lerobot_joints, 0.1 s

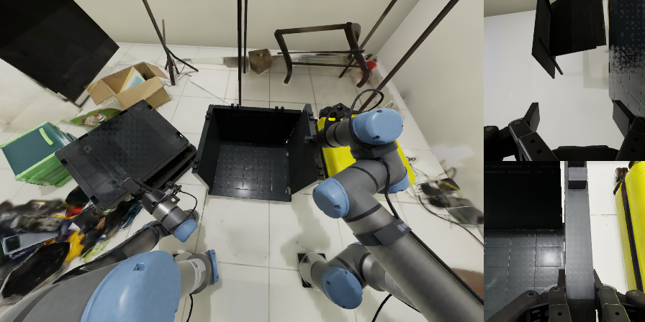R joints -62 -79 -105 -61 75 29, 541 -270 365, 47 -5 -88, -9 -100 1, 26. L joints -73 -99 -151 81 124 99, 373 466 369, 61 78 16, 6 16 -99, 78. Camera 213 35 865, 42 0 -91, 0 -100 0
{"right_j1.pos": -62.1, "right_j2.pos": -79.2, "right_j3.pos": -105.4, "right_j4.pos": -61.4, "right_j5.pos": 75.2, "right_j6.pos": 28.9, "right_grip.pos": 30, "left_j1.pos": -72.6, "left_j2.pos": -98.6, "left_j3.pos": -151.0, "left_j4.pos": 80.9, "left_j5.pos": 123.5, "left_j6.pos": 98.5, "left_grip.pos": 89}

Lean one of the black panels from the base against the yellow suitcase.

{"right_j1.pos": -62.6, "right_j2.pos": -78.7, "right_j3.pos": -103.4, "right_j4.pos": -63.5, "right_j5.pos": 75.4, "right_j6.pos": 28.4, "right_grip.pos": 0, "left_j1.pos": -72.6, "left_j2.pos": -98.6, "left_j3.pos": -151.0, "left_j4.pos": 80.9, "left_j5.pos": 123.5, "left_j6.pos": 98.5, "left_grip.pos": 90}
